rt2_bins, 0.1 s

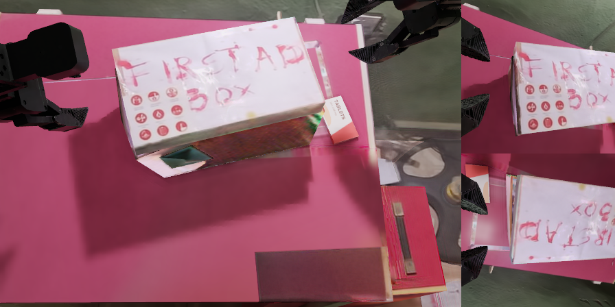R 603 -219 203, 15 49 -86, 91 27 31, 45. L 485 182 204, 39 -33 -86, -91 -27 -31, 45. Camera 150 6 859, 36 -6 -93, 1 -100 7

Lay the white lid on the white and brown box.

0 128 128 128 128 128 128 132 128 129 128 128 128 128 133
